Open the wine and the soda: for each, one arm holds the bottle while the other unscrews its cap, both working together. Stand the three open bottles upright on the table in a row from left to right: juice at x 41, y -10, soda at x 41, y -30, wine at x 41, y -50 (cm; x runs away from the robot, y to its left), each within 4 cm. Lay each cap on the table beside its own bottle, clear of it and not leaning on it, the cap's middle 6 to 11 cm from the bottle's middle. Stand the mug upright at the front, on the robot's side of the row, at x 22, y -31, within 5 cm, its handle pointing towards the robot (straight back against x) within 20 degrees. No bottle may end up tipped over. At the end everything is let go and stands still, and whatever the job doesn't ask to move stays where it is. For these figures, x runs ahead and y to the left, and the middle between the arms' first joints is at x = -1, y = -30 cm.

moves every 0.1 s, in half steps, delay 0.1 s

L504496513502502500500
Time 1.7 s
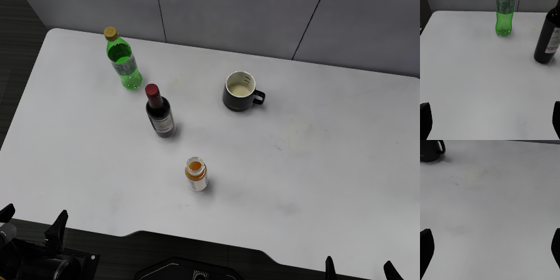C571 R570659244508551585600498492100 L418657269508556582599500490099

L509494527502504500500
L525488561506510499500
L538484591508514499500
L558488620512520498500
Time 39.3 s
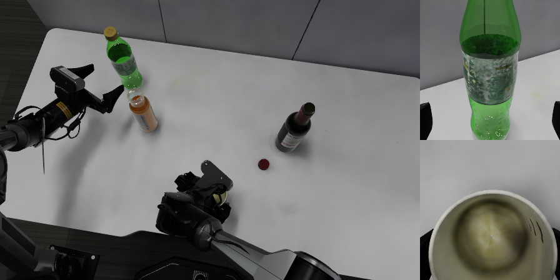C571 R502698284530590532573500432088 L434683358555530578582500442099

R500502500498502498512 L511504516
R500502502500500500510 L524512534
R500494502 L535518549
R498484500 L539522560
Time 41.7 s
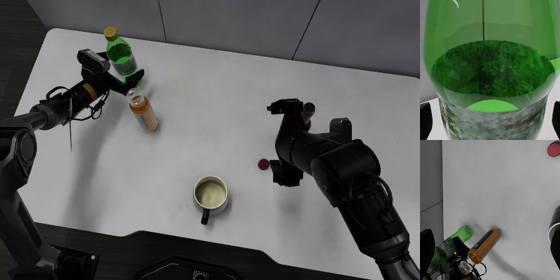C571 R532642301480583552504553416099 L445689373555531578582500442099

R492484499505496505500
R492484499505496505500
R494484499505496505500
R494486499
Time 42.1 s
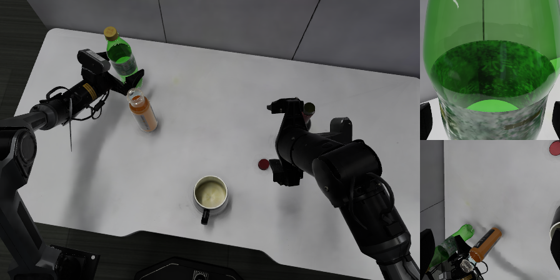C571 R532642301479583552504554416099 L445689373555531578582500442099

R496490499
R498494500
hold
hold
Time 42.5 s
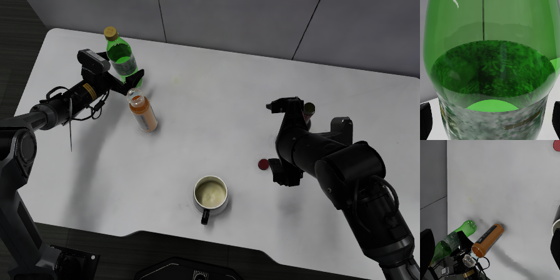C571 R531640301477581553504556417099 L445689373555531578582500442099

hold
hold
L500500500502500500460
L500500500502500500460
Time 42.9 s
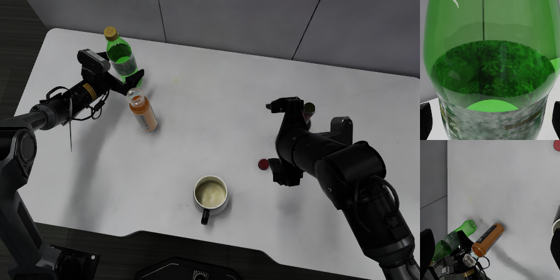C571 R531640301477581553504556417099 L445689373555531578582500442091

L500500500500500500460
L502498500502500500460
L502500500502500500460
L502500500500502500460
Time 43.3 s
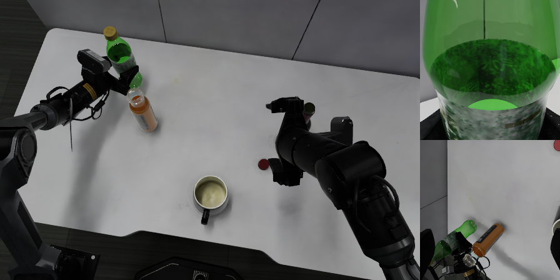C571 R531640301477581553504556417099 L445689373554531578582500443060

L500500498500502500460
L500500498
hold
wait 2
L500476500504500497490
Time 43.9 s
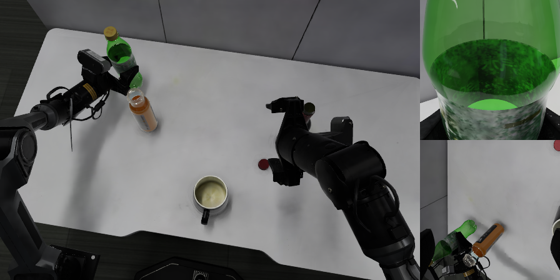C571 R531640301477581553504556417099 L445689373555531578582500442060

L500452500506500497490
L502434500507502495490
L500418500509502494490
L503420504511502494490
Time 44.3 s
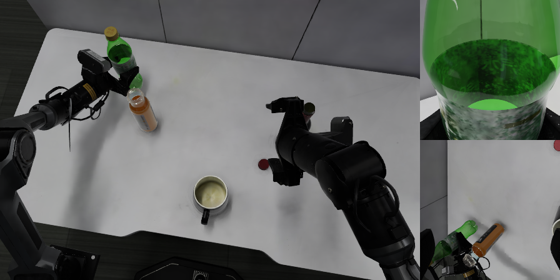C571 R531640301477581553504556417099 L446689372556533576581499441060

L501428506513500494490
L499440508513498494490
L497446509513498496490
L497446509513498496490
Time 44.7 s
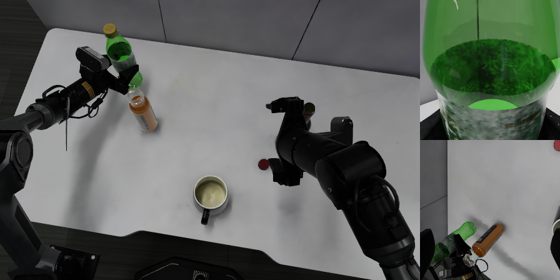C571 R531640301477581553504556417099 L446686372557532576580499441060

L497446509511498496490
L497454509511498496490
L499468506508500497490
L499480504
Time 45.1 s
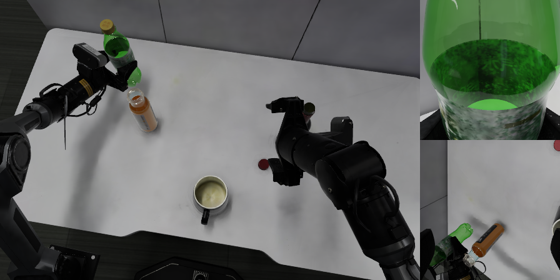C571 R531640301477581553504556417099 L446681373556529577581500441060

L501488504
L502494502
hold
hold
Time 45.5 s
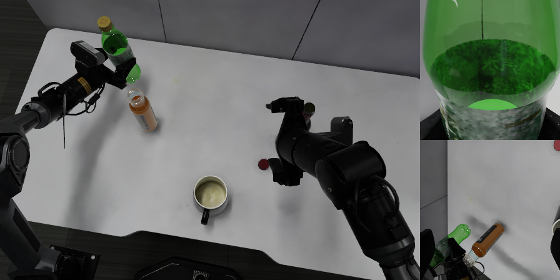C571 R531640301477581553504556417099 L446679373556527578581500441060

hold
hold
R500500500500500500460 L503494506502498502490
R500500500500500500460 L506486511507496503490
R500500500500500500468 L515462528513488506490
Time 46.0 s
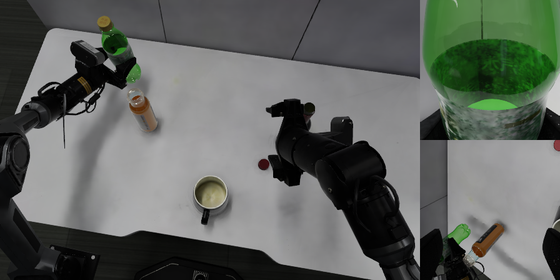C571 R531640301477581553504556417066 L446678374556526578581500442060

R500500500500500500487 L523440541520482511490
L560416528525482516490
L591402508528486519490
L615408475526496522490
